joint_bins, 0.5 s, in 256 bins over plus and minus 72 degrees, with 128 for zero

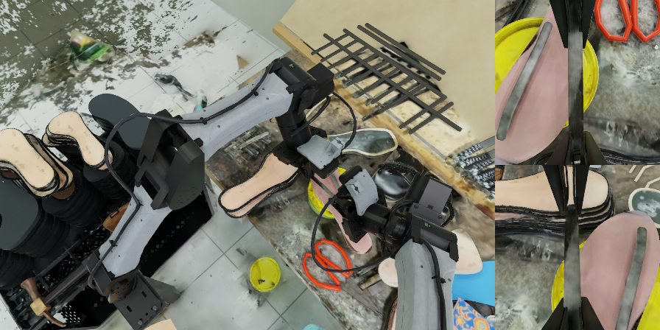R joints 17 126 100 -41 -46 -58, 439 16 114, 5 76 -65, 100 -9 -3, 8. L joints -6 136 126 -81 33 90, 448 100 124, -6 -55 -84, -99 10 0, 8. Camera 152 -4 766, 30 30 -91, 70 -72 -1

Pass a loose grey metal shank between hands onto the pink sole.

128 128 128 128 128 128 0 128 128 128 129 128 129 62
